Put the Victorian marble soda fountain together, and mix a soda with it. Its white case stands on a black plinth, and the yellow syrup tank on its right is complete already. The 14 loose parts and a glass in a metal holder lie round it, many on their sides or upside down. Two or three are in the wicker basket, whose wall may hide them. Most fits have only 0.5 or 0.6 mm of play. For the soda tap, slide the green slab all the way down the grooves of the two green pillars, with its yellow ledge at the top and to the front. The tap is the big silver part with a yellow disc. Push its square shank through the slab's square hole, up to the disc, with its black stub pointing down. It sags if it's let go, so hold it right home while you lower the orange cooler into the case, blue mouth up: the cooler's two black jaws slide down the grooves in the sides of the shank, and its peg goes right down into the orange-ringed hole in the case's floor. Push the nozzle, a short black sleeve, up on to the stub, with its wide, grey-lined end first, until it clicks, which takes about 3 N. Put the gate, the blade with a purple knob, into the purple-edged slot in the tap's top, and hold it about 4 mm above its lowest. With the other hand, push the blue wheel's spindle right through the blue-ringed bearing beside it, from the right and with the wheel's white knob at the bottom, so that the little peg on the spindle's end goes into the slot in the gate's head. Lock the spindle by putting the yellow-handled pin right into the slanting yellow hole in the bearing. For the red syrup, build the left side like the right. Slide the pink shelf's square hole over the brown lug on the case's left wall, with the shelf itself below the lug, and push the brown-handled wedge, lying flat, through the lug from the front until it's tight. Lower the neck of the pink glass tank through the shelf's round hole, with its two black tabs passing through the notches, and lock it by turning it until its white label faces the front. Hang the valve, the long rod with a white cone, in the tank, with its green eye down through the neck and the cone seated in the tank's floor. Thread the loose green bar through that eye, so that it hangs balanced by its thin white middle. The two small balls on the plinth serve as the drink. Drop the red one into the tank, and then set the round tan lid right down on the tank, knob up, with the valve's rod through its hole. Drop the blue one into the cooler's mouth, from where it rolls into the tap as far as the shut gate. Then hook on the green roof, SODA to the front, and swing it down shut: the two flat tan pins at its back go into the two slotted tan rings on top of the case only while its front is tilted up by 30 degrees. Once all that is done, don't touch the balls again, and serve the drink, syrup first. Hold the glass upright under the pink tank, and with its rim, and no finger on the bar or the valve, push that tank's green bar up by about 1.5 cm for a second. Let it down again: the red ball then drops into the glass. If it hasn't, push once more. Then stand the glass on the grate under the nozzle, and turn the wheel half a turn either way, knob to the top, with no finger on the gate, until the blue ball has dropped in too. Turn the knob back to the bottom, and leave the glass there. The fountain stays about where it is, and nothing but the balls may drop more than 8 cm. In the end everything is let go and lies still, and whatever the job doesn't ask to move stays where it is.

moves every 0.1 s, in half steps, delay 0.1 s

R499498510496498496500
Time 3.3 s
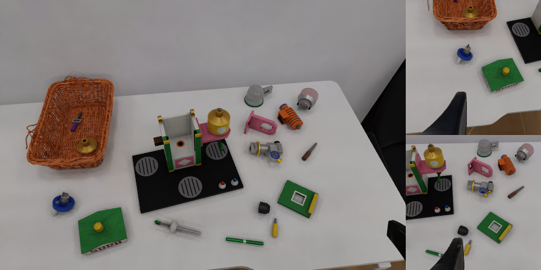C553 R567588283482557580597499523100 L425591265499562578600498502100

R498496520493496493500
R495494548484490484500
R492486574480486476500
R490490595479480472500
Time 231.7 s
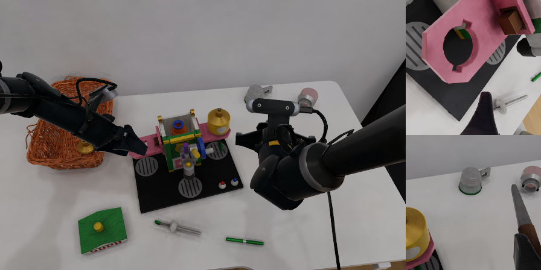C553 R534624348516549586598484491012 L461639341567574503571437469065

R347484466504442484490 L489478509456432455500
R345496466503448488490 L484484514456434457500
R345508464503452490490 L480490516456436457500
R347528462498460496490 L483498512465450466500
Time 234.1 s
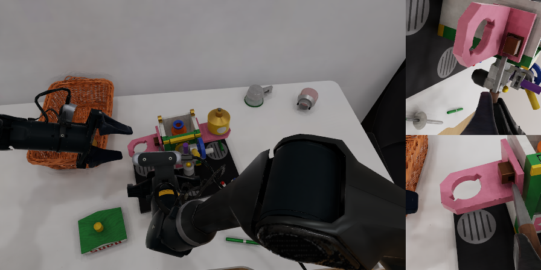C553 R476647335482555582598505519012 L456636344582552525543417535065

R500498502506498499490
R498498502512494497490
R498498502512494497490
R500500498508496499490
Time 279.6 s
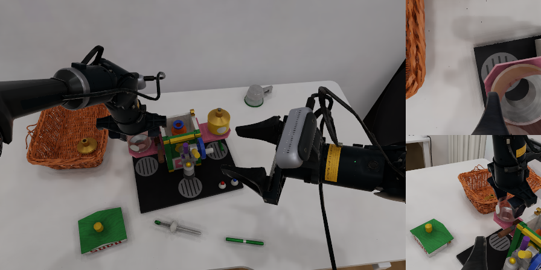C553 R510602319413531537534485593068 L460643354492596527599504513056

L498500498498440500490
L498500498498440500490
L498500498498440500490
L498500498500460500490
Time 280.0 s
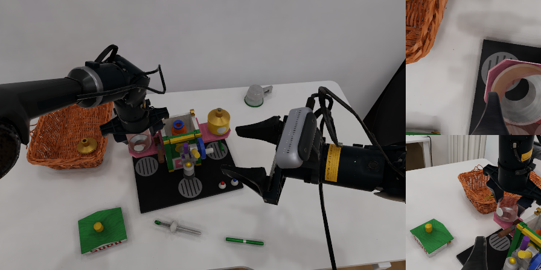C553 R510602319413531537534485593068 L460643354483596523589505544056

L498500498500478500490
L498500500500492500490
hold
hold
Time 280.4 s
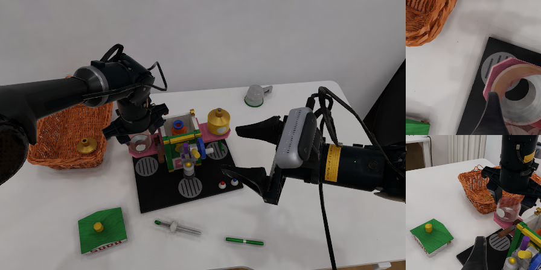C553 R510602319413531537534485593068 L460643354481596521583504555056

L498498500498498502514
L498498500498498502510
L500492498500500500508
L503486492
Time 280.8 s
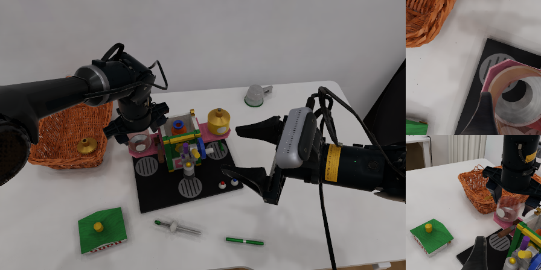C553 R510602319413531537534485593068 L461642355481596521583504556065

L505470488
L508454485
L506454484
L505460486498502500500
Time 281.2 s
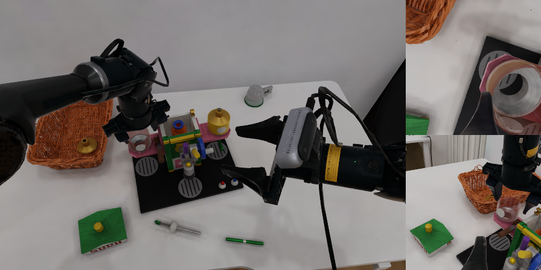C553 R510602319413531537534485593068 L461639354480596521583505556065

L505474492
L505484494
L503490494
L503490494
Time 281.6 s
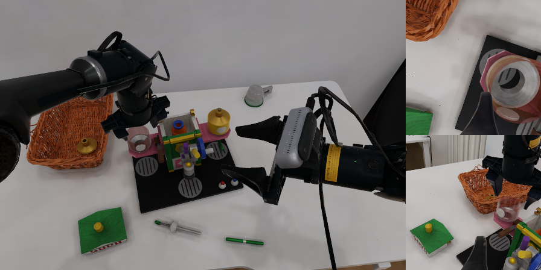C553 R510602319413531537534485593068 L462636353480596521583505556065

L503492494
L502494496
L502496496
hold
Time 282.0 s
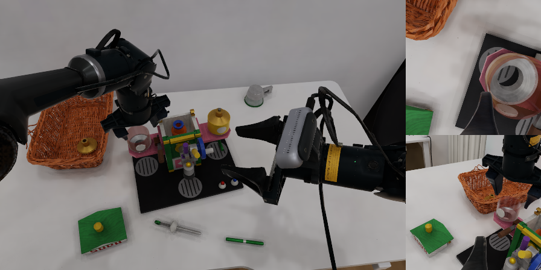C553 R510602319413531537534485593068 L462635353481596521583505555065

hold
hold
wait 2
R503494512502504498500 L501500488500510502500
R505490525504508496500 L505500474497518506500
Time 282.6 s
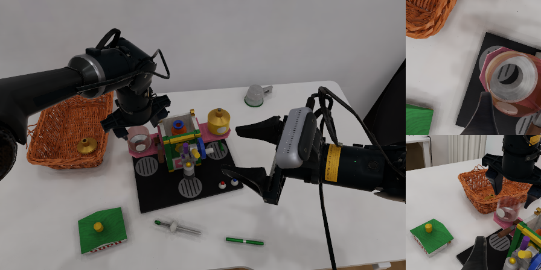C553 R510602319413531537534485593068 L462634352481596521583505555065

R516472560513518495500 L510502447493540513500
R525456591519526496500 L514508427488558519500
R537438612522532496500 L518514421486574523488
R544428619524536496500 L520518426485580525488
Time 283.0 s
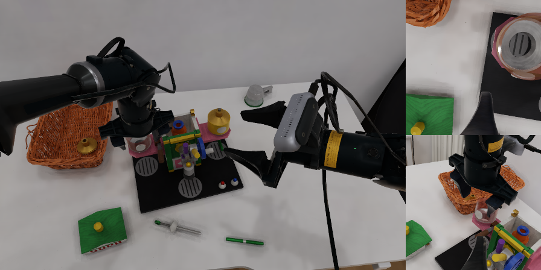C553 R513598328417531547542478588068 L464634342479596519593514535063

R549424612524536496500 L525526434485584525486
R550422604522536496500 L526530440485584525492
R540438577516528498500 L531534449483584524489
R531452553512520499500 L533538453483582524492
